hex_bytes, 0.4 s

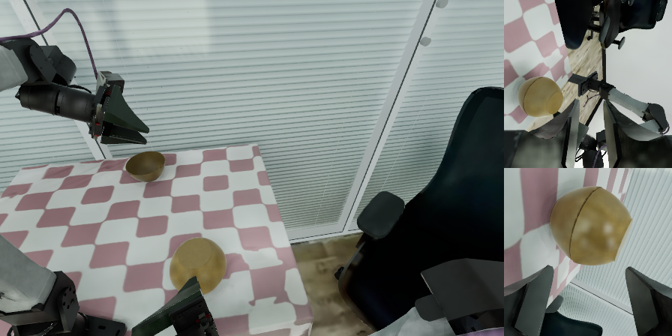R -94 464 167, -39 46 79, -25 -89 39, 79. L -225 284 426, 87 45 22, 47 -88 -2, 26. Camera 563, 0 66 75, 100 0 0

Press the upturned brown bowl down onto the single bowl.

7FD8077FF7F98047F7131800800800800800800B27
